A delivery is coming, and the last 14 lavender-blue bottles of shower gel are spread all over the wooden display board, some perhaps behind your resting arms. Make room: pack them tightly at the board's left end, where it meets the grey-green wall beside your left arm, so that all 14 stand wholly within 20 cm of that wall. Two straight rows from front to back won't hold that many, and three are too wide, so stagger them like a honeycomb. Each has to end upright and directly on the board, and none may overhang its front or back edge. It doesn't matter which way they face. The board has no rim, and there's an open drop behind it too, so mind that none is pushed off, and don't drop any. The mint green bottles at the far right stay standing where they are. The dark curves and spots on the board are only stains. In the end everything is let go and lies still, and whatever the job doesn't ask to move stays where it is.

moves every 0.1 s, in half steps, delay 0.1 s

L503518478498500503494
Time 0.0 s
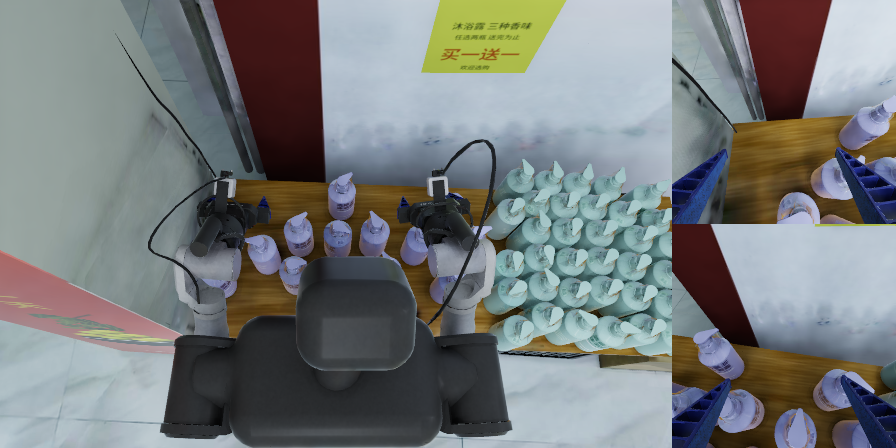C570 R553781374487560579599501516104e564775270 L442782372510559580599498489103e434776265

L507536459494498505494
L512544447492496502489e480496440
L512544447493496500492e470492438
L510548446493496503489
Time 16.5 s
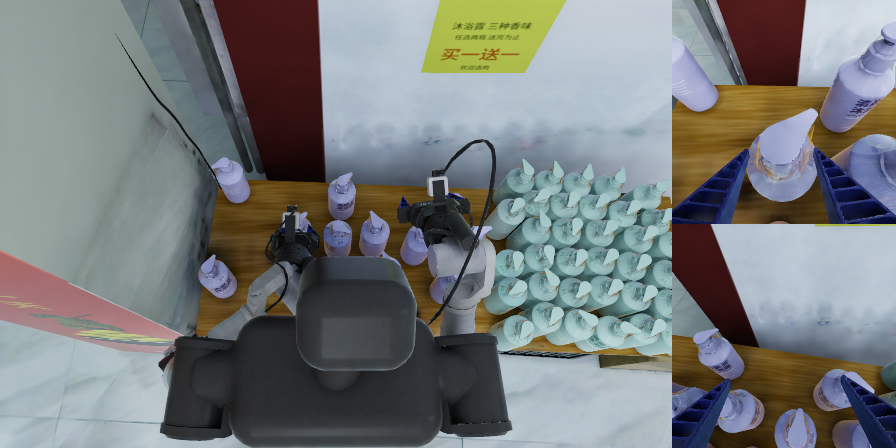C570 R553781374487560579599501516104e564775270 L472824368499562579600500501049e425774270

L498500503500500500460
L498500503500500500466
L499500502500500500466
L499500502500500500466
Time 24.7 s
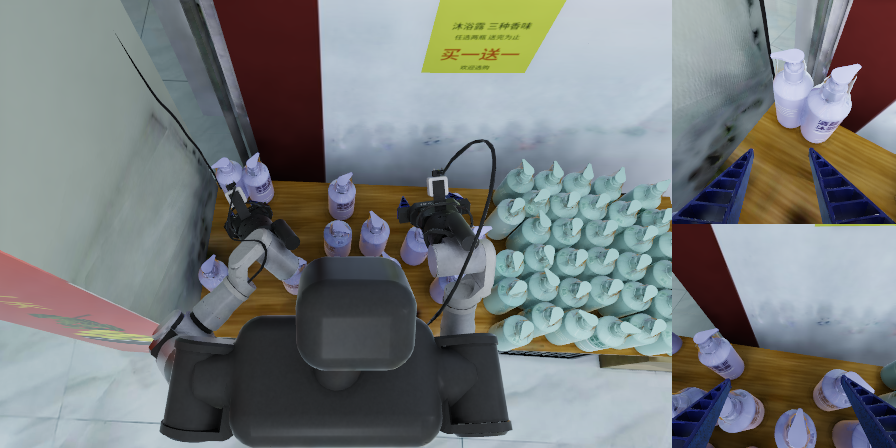C570 R553781374487560579599501516104e564775270 L434809374459561567585500552055e420770280

L483500437500490500500
L483500437500490500500
L481502436500492500500
L481502436500492500500e508510435
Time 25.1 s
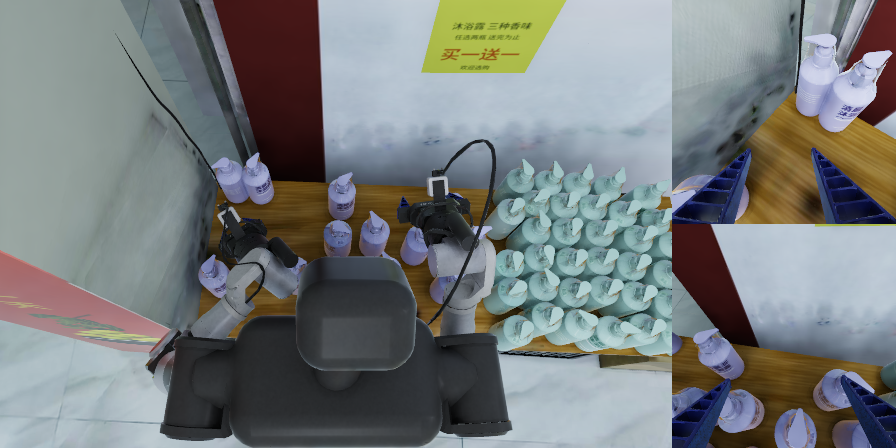C570 R553781374487560579599501516104e564775270 L430809359454561564581500559058e419772269

L482502434500490500500e519512430
L483502437499488497500
L480502438498490499500
L482500439500490500500
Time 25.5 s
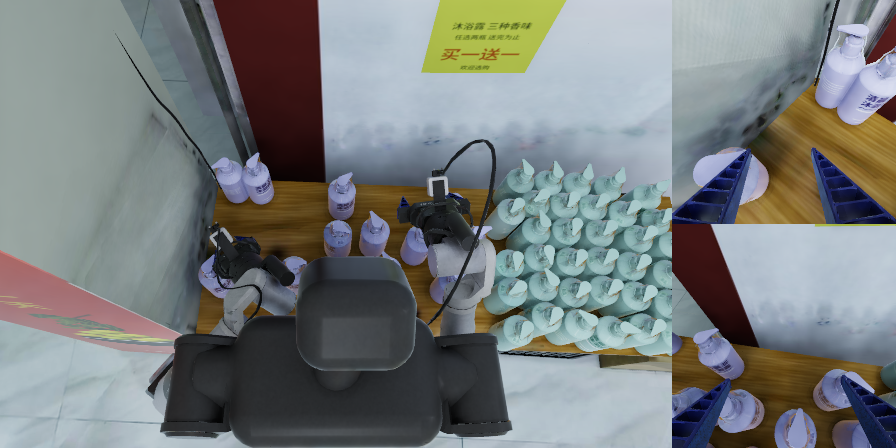C570 R553781374487560579599501516104e564775270 L426809348450562560577500564058e420773258

L490502462e521502449
L493502468500496500505e528502449
L487500462500494500505
L489500463500494500500
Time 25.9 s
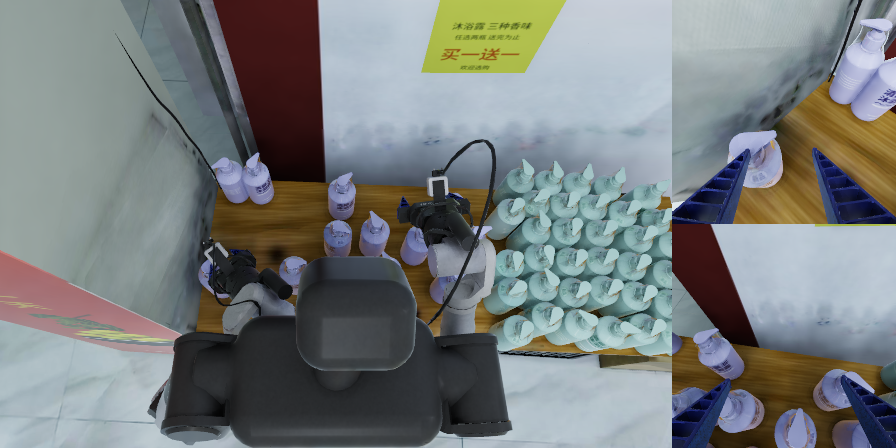C570 R553781374487560579599501516104e564775270 L423810338446562557573500568062e422772247

L494500477
L495500479e516498470
L494500481500498500500e519498469
L493500483
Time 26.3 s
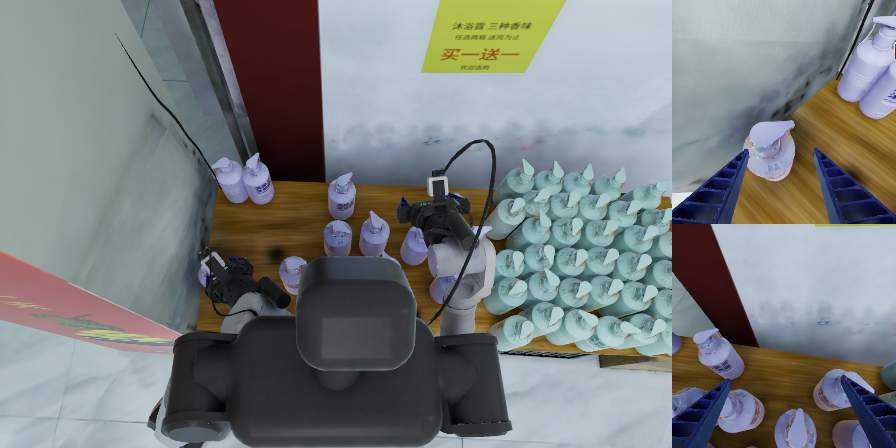C570 R553781374487560579599501516104e564775270 L422810333445562557572500569063e423771242

L495498489500496500500
L495498489
L496500488
L496500488
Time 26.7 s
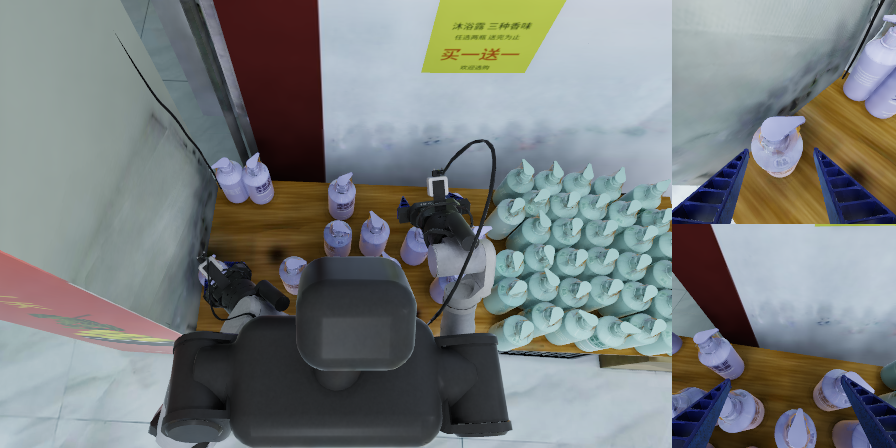C570 R553781374487560579599501516104e564775270 L421810330444562555570500571063e424771239

L497498491502498501500e511498484
L499498494e514500487
hold
hold
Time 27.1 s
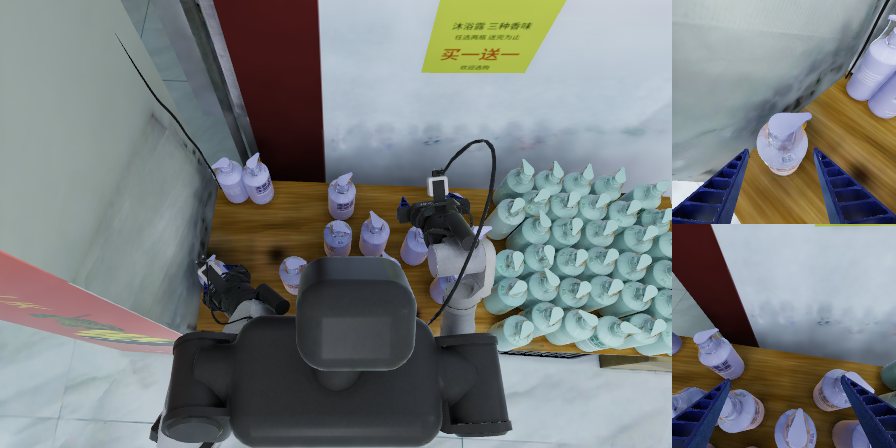C570 R553781374487560579599501516104e564775270 L421810329443562555569500572063e425770237

hold
L488520511
L476542520
L470552523
L470552526
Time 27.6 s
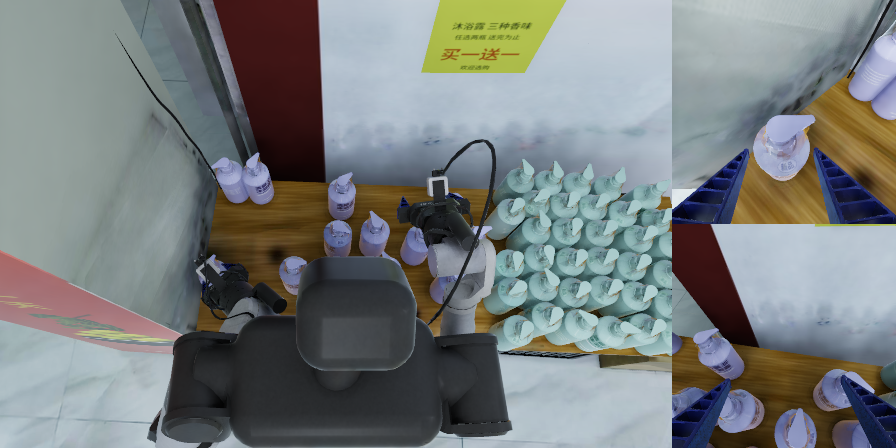C570 R553781374487560579599501516104e564775270 L418815331444562555570499572063e424770238

L474544521
L479534517
L489518509500500500460
L495504504500500500460
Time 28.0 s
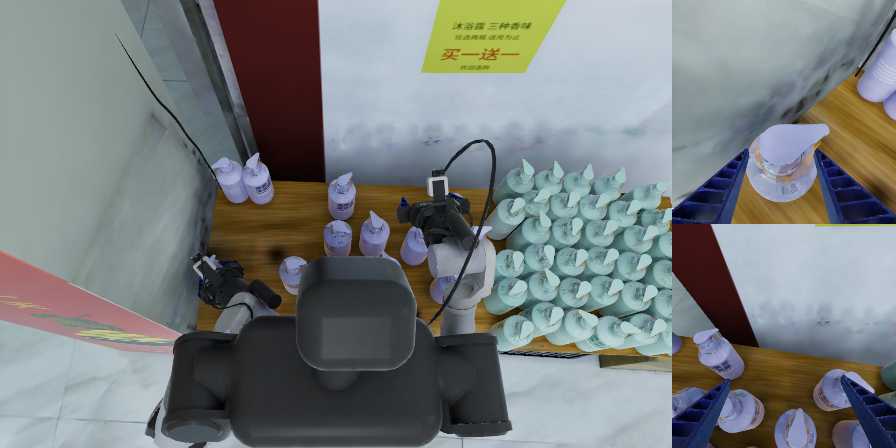C570 R553781374487560579599501516104e564775270 L413824335443562555570500572049e422771241

L499500502500500500460
L499500502500500500468
L499500502500500500468
L499500502500500500468
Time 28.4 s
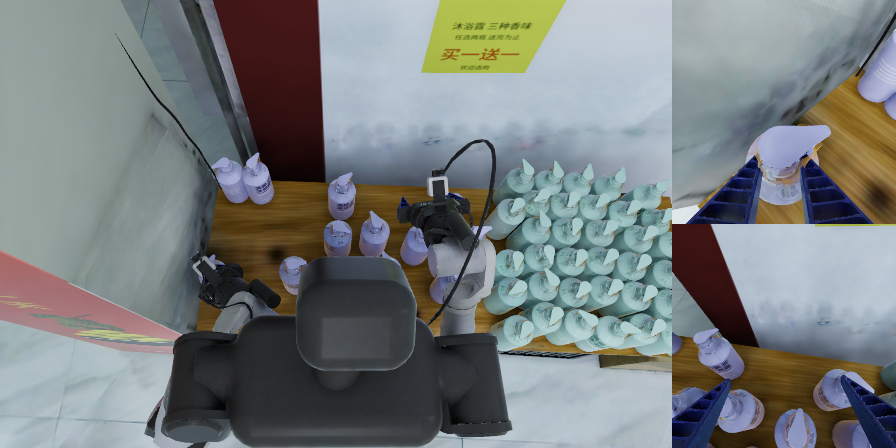C570 R553781374487560579599501516104e564775270 L413824335444562555570500572033e422771241

L498488506
L500474510
L497470532502498501490
L495468560504496501490
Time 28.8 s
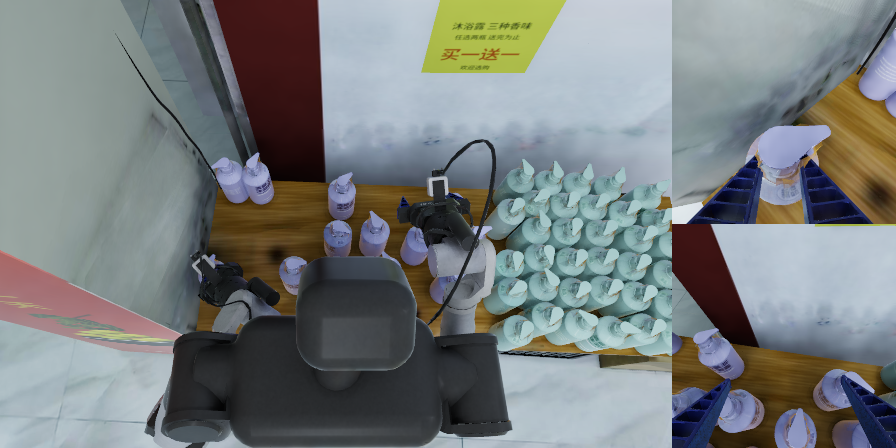C570 R553781374487560579599501516104e564775270 L413823336444563553569501572032e422771243

L494478571504494501490
L494488569502492501490e505512577
L494492569502494501490e503508577
L493490570503494502490
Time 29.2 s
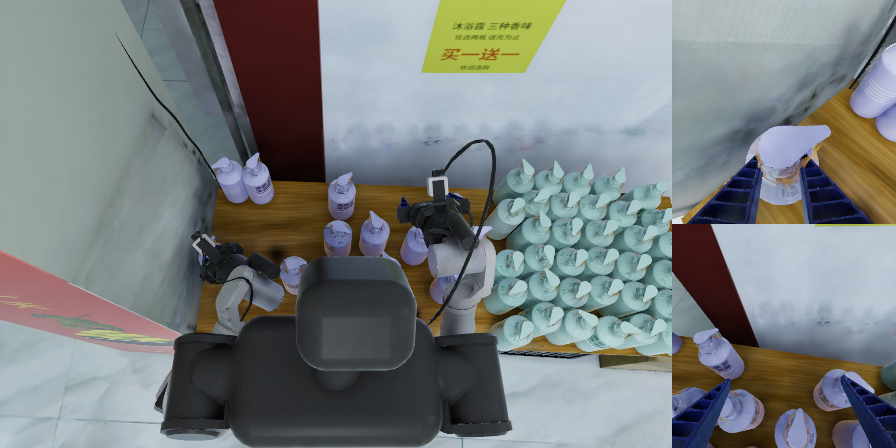C570 R553781374487560579599501516104e564775270 L413820350442563551566501575032e425774258

L491490569503494502490
L494492569502494501490
L494490569503494502490
L496490570503494502490
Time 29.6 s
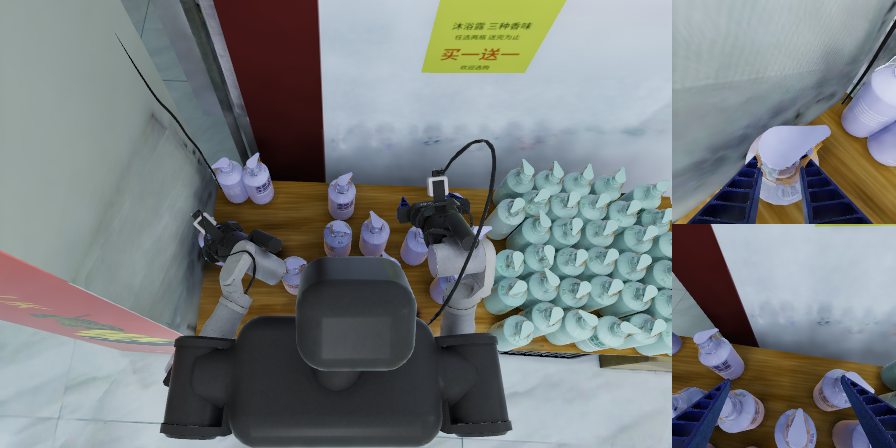C570 R553781374487560579599501516104e564775270 L412820362439563549563501578032e427774270

L496492570502494501490e502482574
L494492569503494499490e499478575
L495490543
L497494537503498502490
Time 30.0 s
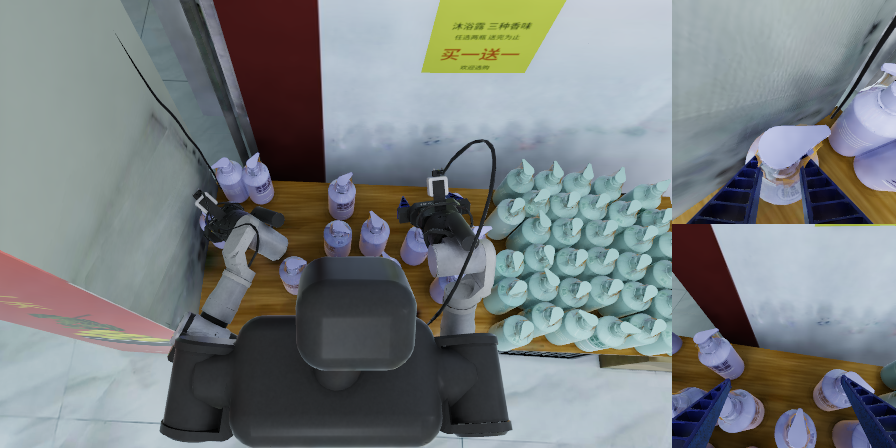C570 R553781374487560579599501516104e564775270 L411820375437563546560500580032e429771284

L497498539502496501490
L498494545
L498494530e496482534
L496496524502498501490e494484530
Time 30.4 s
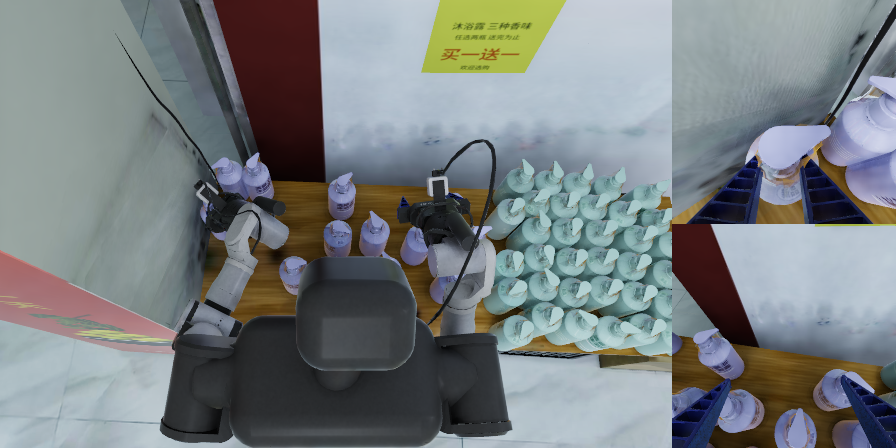C570 R553781374487560579599501516104e564775270 L411822381437563545558500582032e431769291

L496492524
L500492524503498502490
L502494521
L499494519
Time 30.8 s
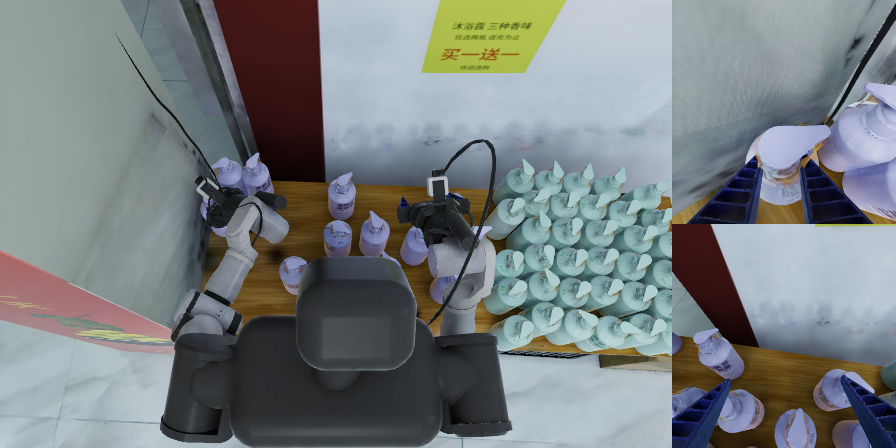C570 R553781374487560579599501516104e564775270 L411822384436563544557500582032e431767294

L496492519e494486520
L499492519e494484523
L497490518
L498492511
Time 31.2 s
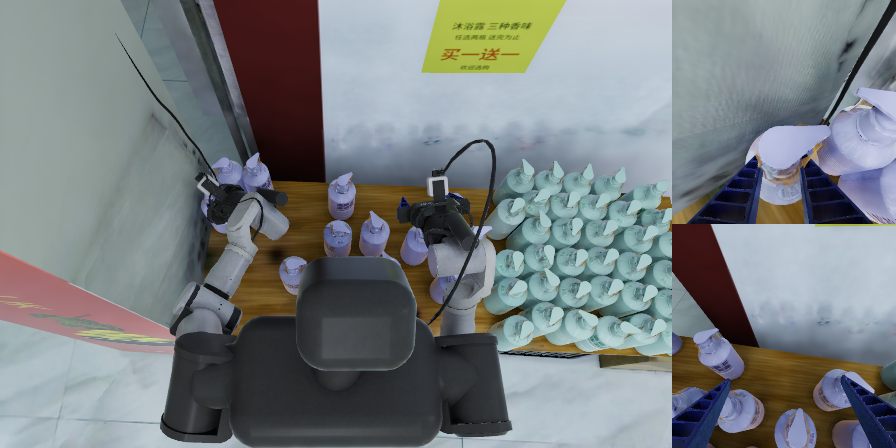C570 R553781374487560579599501516104e564775270 L410823387436563544556500583032e430765297

L499492509
L500490507
L500490507
L500490507
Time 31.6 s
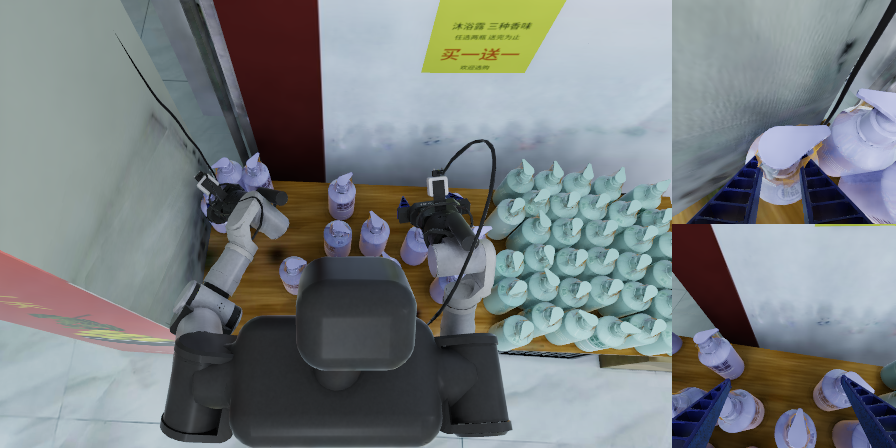C570 R553781374487560579599501516104e564775270 L410823387436563544556500583032e430765298

L500492507
L501492506
L499494504
hold
hold
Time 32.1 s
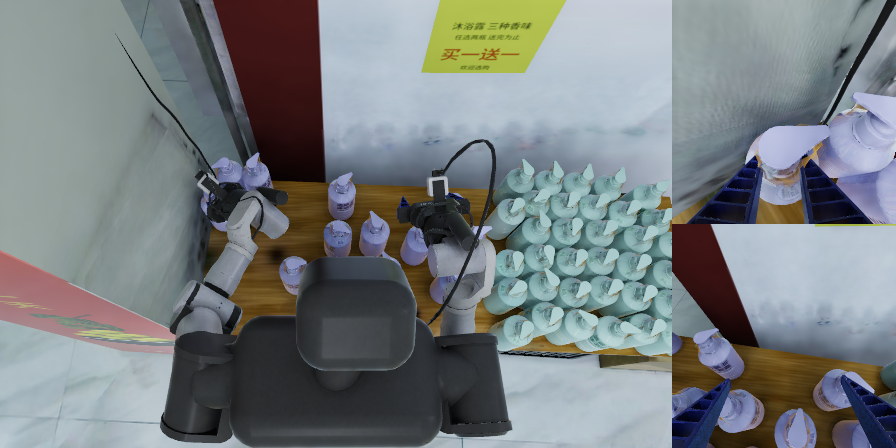C570 R553781374487560579599501516104e564775270 L410822388435562545557500582032e431764299

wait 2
L501502513
L500504522
L501506523
L499506512
L502506508
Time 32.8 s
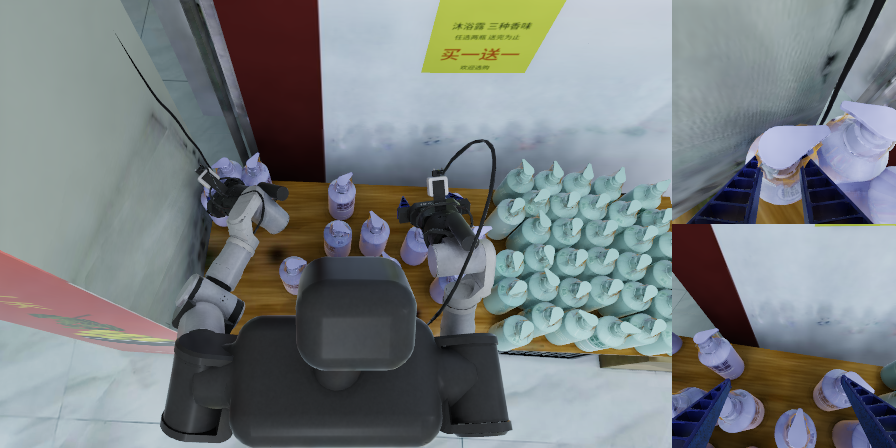C570 R553781374487560579599501516104e564775270 L410822392435561545557500582032e432763301

L500506510
L502506511
L500506510
L501506506e497488515
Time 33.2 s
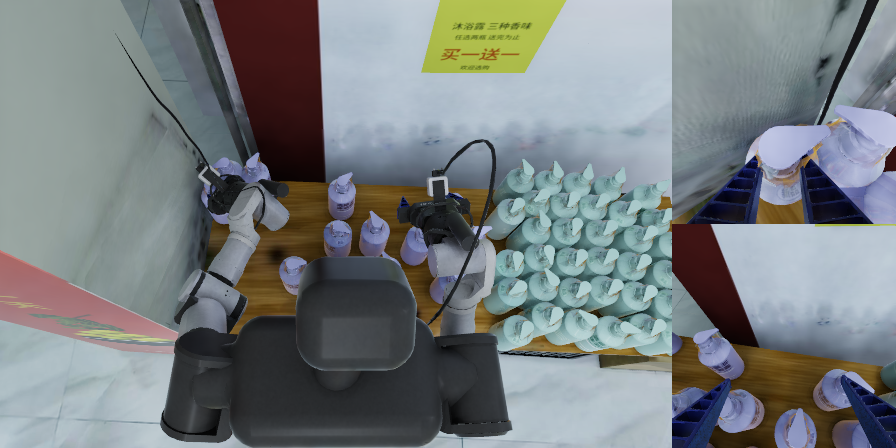C570 R553781374487560579599501516104e564775270 L410823394435561545557500582032e434761304

L501508503e495488514
L498508503
L497506501
hold
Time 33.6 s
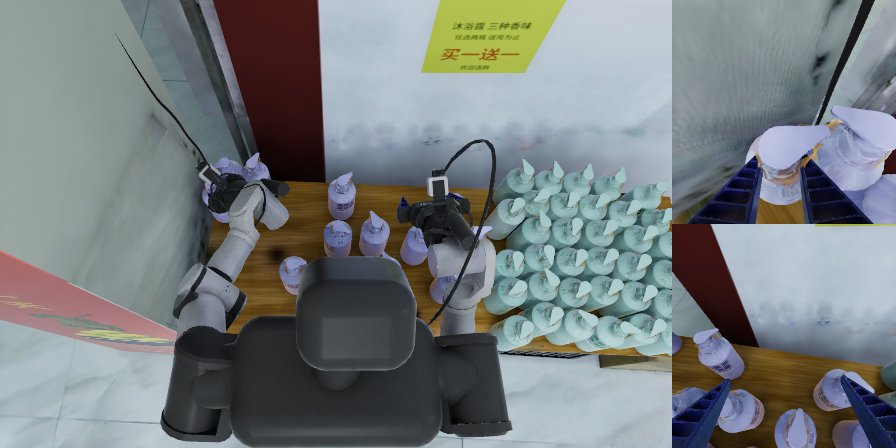C570 R553781374487560579599501516104e564775270 L410824395435562545557500582032e433760306

L499502497
L501502496
L501504496
L499502497
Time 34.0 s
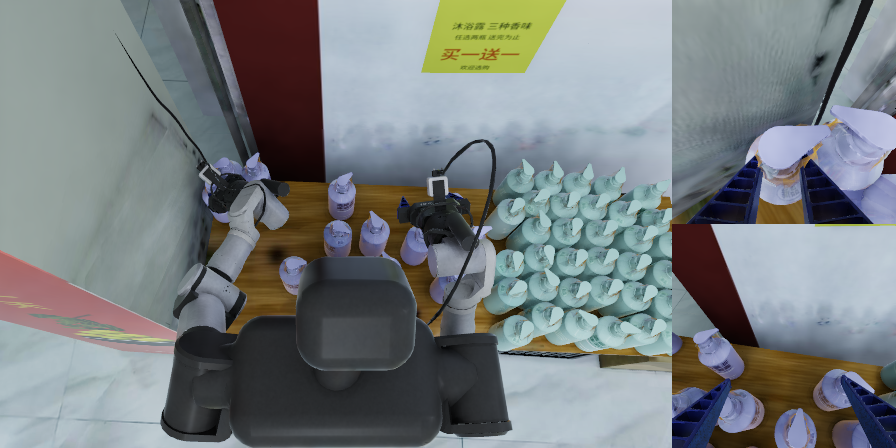C570 R553781374487560579599501516104e564775270 L410824395435562545557499582032e433760306

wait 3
L500502500499500502522
L500502500499500502522
L502500501500500500518
L503508495
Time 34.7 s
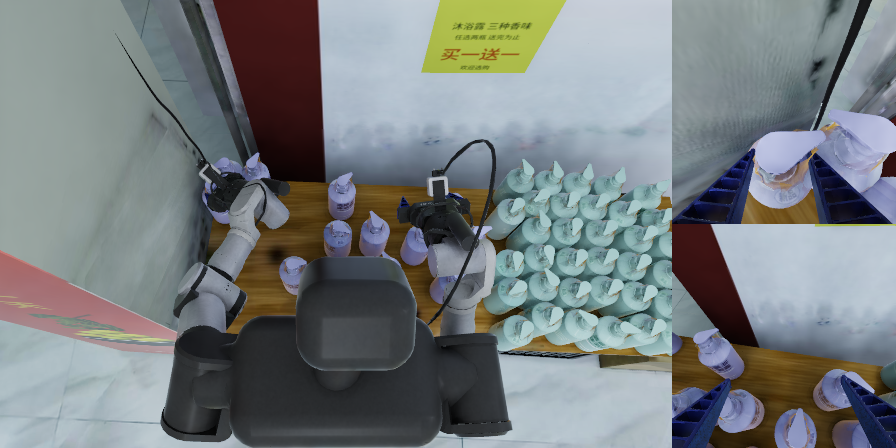C570 R553781374487560579599501516104e564775270 L410823396435561545557500582053e434760306

L503506495
L502504497
hold
L520484485
L539464471
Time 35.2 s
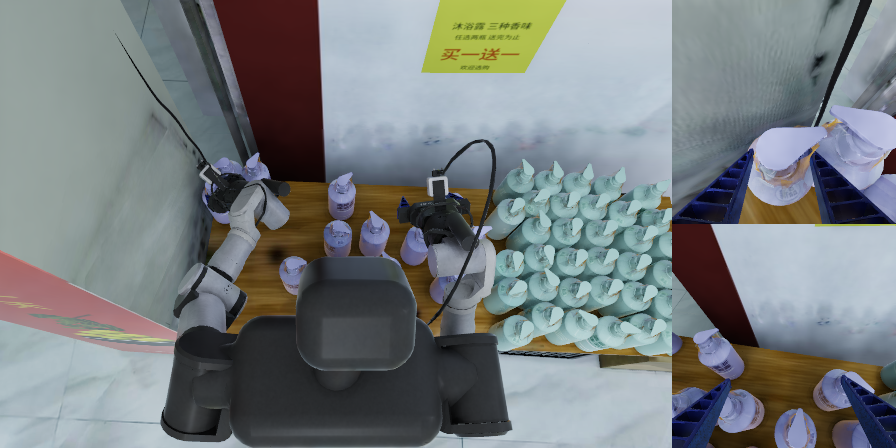C570 R553781374487560579599501516104e564775270 L411823394435562544556500583053e433760305

L546442476501510498500
L542432478500518500500
L549446485503526499500
L564466491503534499500
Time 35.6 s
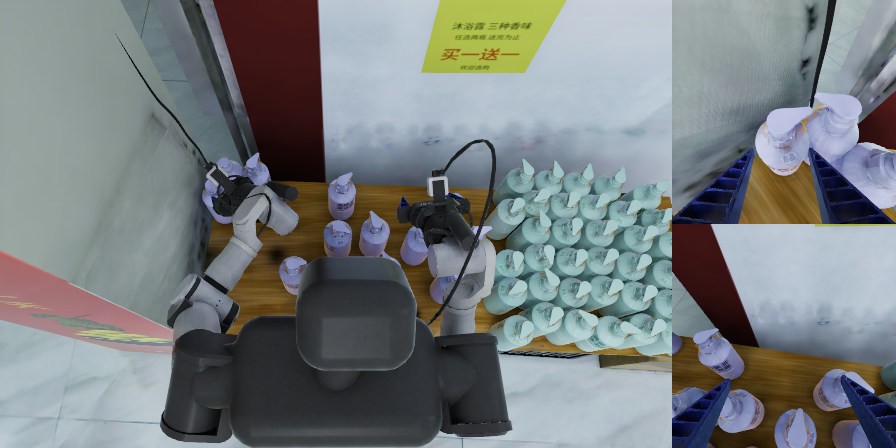C570 R553781374487560579599501516104e564775270 L421811389440562552566500576053e429763299

L567484491500534500500
L569492494500532500500
L568496496500534500500
L568498496500534500500
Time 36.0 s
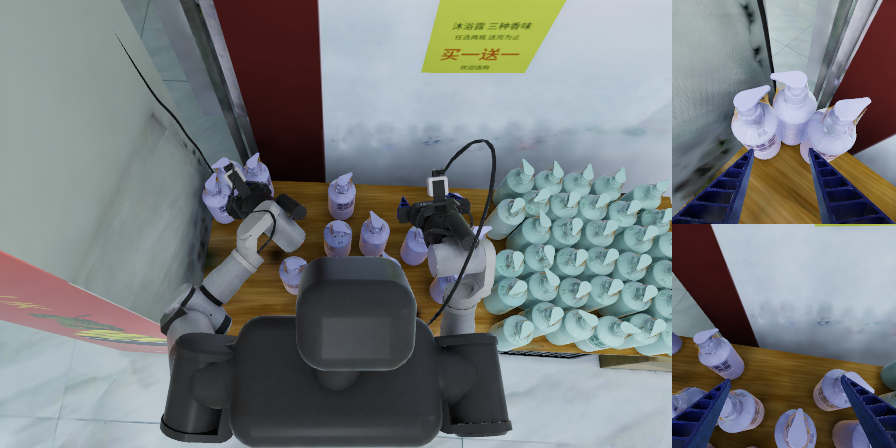C570 R553781374487560579599501516104e564775270 L434809388453562563580500560053e425765295

L567500495501532498505
L569500494501532498505
L567500495500532500500
L568500496500534500500
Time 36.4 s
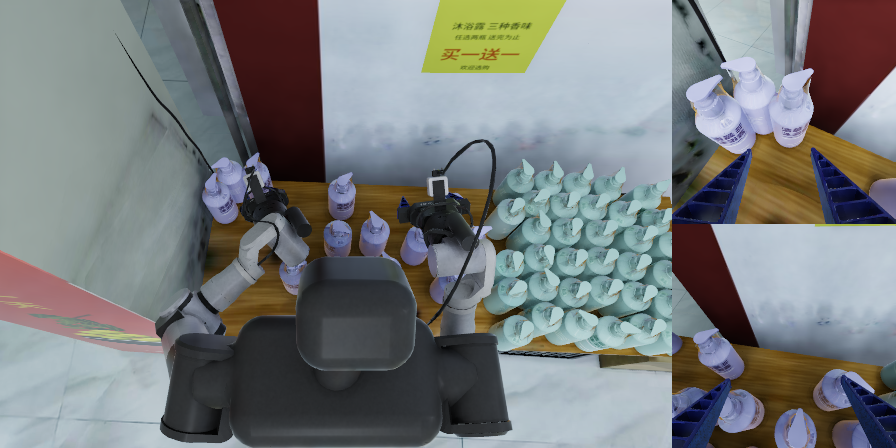C570 R553781374487560579599501516104e564775270 L448809387469562572592500539057e423766292

L567500495500534500500e497506486
L568502493500532500500e499506487
L568500493501530498500
L568500493502532501500
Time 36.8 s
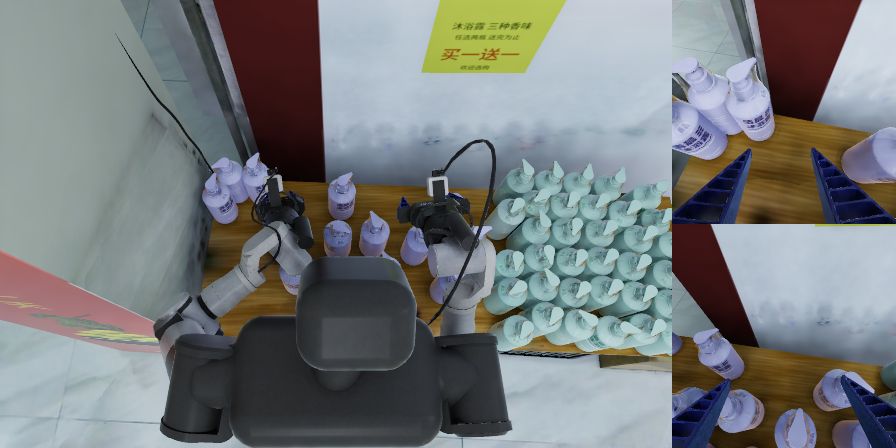C570 R553781374487560579599501516104e564775270 L462810385488562577599500516058e422767290

L568498496502534501500
L568498496500534500500
L567498495500532500505
L567498495503532499505
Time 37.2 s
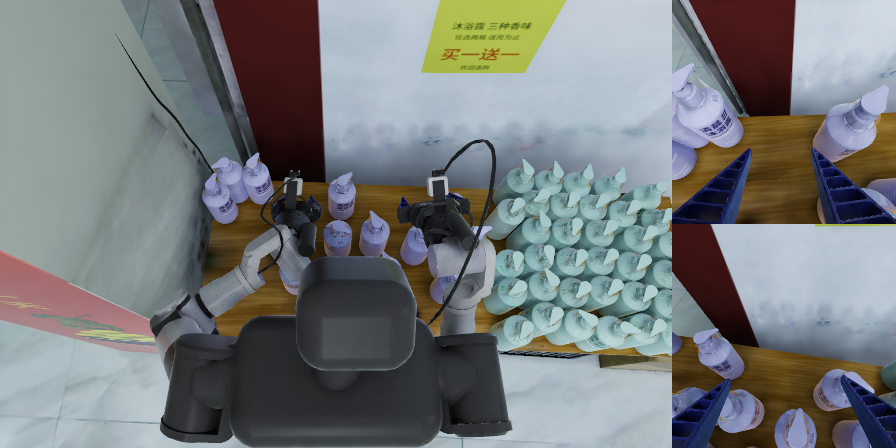C570 R553781374487560579599501516104e564775270 L479810384509562578599500489060e420765292

L538498497503518499500
L530500499500514500500
L538500497499520502500
L537498499502520501500
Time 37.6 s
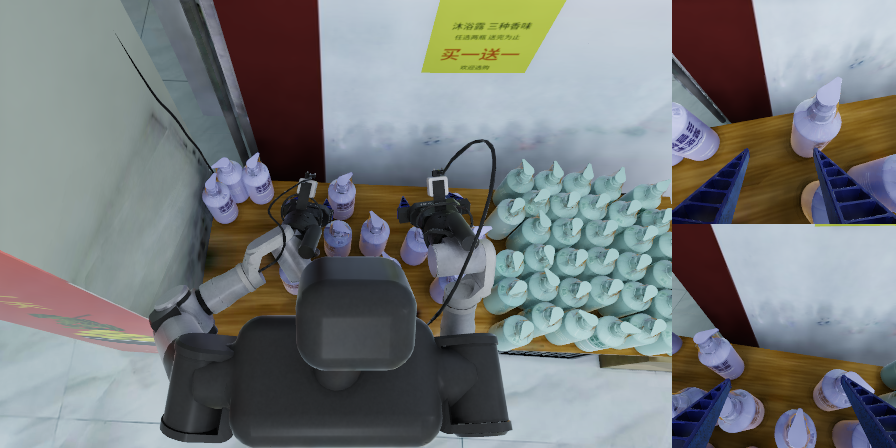C570 R553781374487560579599501516104e564775270 L488810383521562575597499474062e420764293

L522500500502512501500e504502501
L517500500500510500500e506502499
L520500499500508500500
L516498501500508500500
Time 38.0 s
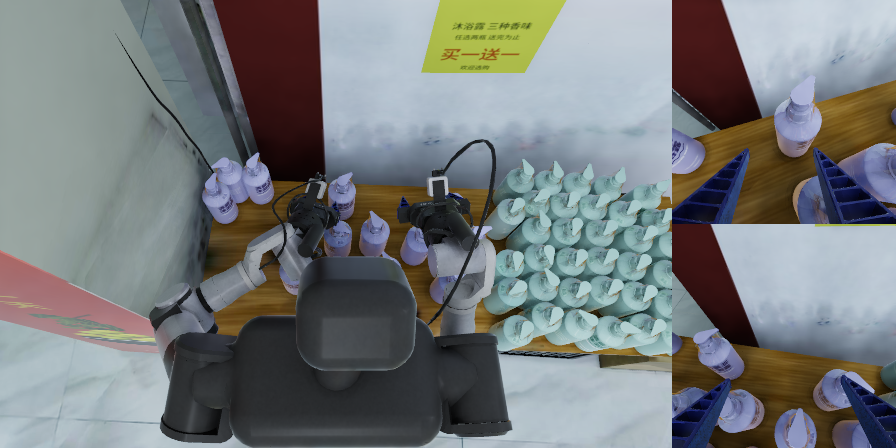C570 R553781374487560579599501516104e564775270 L492810383527562574594500466062e420764295

L517498500500508500500
L511498502502506501500
L512500501502506501500
L513500499500506500500
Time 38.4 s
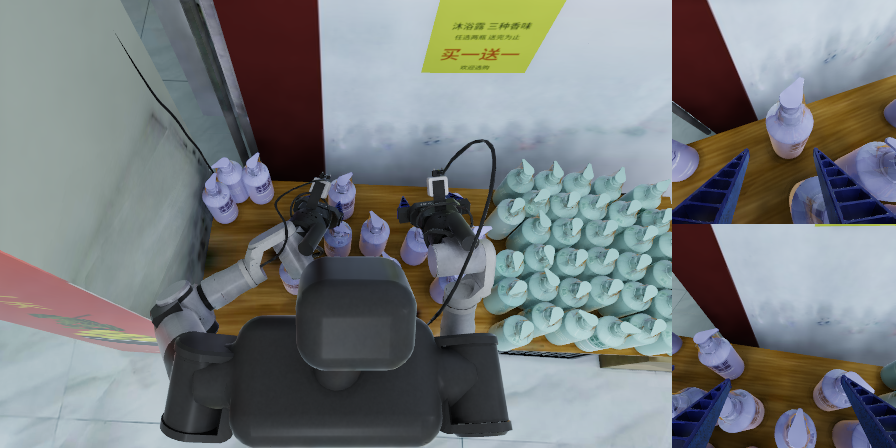C570 R553781374487560579599501516104e564775270 L495810382530562573592500462062e421763296

L513500499500506500500
L506500502
hold
hold
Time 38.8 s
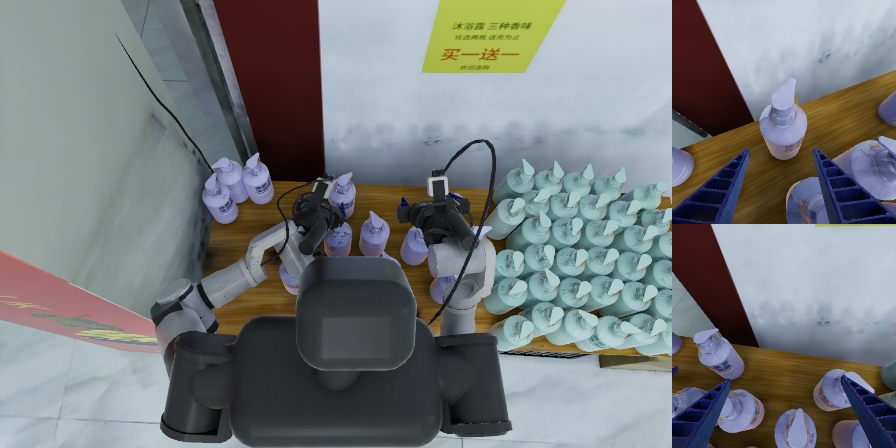C570 R553781374487560579599501516104e564775270 L497810382532562572591500460062e421763297

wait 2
L507514517
L517528536
L519538542
L518540544
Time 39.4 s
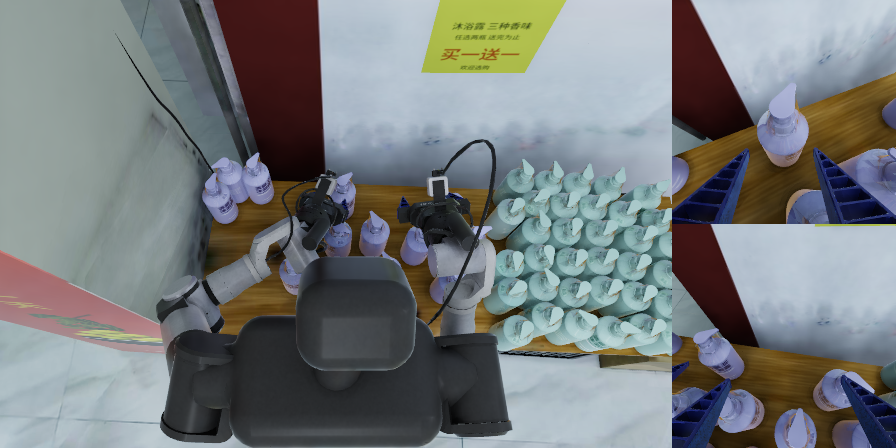C570 R553781374487560579599501516104e564775270 L499814387532562572591500459062e425763299

L517540546
L519540547
L514534536
L510528528
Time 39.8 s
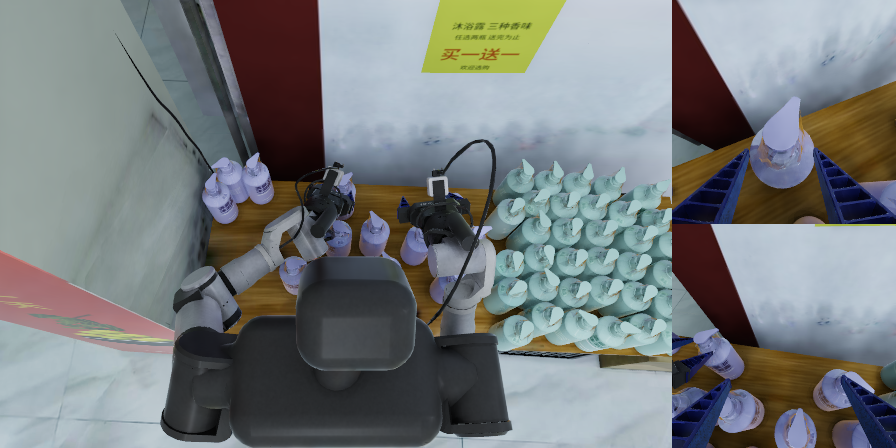C570 R553781374487560579599501516104e564775270 L503821396532562572591500459062e433762303

L506514516500500500460
L502504504500500500460
L500500500500500500460
L500500500500500500468
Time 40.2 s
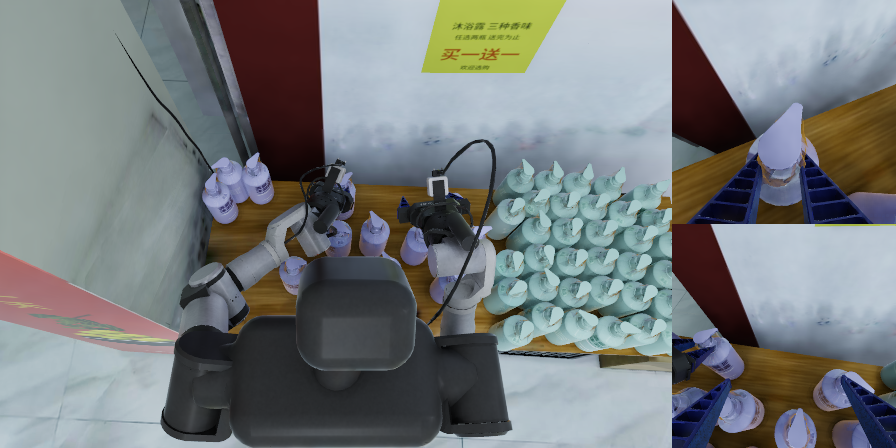C570 R553781374487560579599501516104e564775270 L505824399532562572591500459032e437761305

L500500500500500500469
L500500500500500500469
L496488499
L489474498
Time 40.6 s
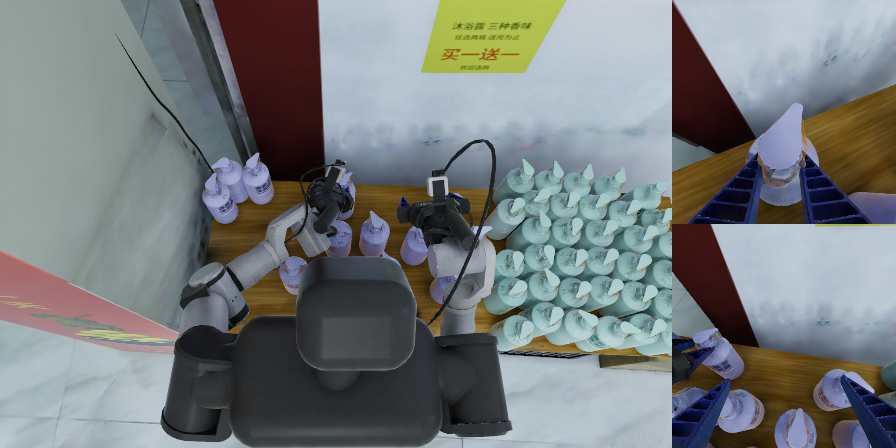C570 R553781374487560579599501516104e564775270 L504824399532562571591500459032e436761304

L468470500502486501490
L456466501504476498490
L448476498502472497490
L443482497502470497490
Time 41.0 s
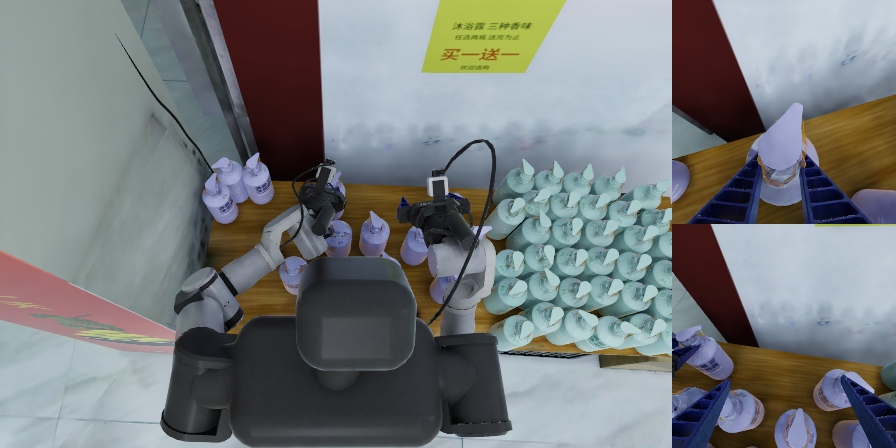C570 R553781374487560579599501516104e564775270 L495821397522563574596501471032e434763302

L443486497504470498490
L446486497504470498490
L445486496504470498490
L442486496504470498490e494504491
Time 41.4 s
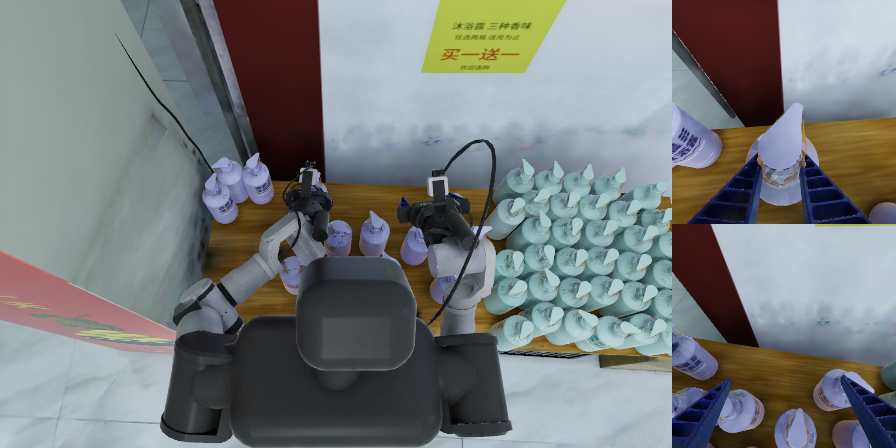C570 R553781374487560579599501516104e564775270 L480821395502563578600501497032e432766297

L442488496501470498490e493502495
L441486498503472499490
L441486498504470498490
L441486498503470499490
